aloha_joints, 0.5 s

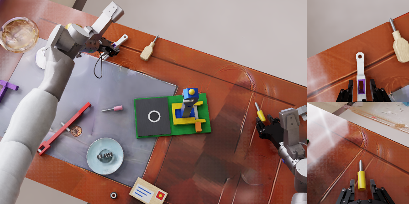R joints 13 35 -15 -69 14 15 35, 545 -276 23, 65 46 -60, 58 -82 0, 31. L joints -37 18 14 -54 12 51 -41, 614 289 26, 46 -20 -86, -40 -92 0, 34. Camera 149 -37 1093, 29 11 -95, 35 -94 0
[-0.648, 0.319, 0.250, -0.940, 0.213, 0.885, -0.711, 0.48, 0.234, 0.605, -0.270, -1.199, 0.243, 0.266, 0.619, 0.43]

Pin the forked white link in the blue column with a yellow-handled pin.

[-0.671, 0.302, 0.250, -0.877, 0.216, 0.850, -0.697, 0.04, 0.265, 0.581, -0.288, -1.156, 0.231, 0.253, 0.615, 0.03]
